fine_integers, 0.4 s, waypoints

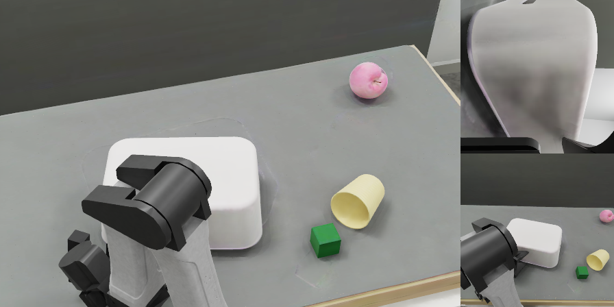R 248 -88 51, 57 -79 -20, 7 -19 98, 68. Camera -399 288 971, 58 -43 -70, -60 -80 0
24826,-8833,5053,17243,5066,4891,6788

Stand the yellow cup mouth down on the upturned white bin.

23577,-7147,5907,18757,5928,4106,6798
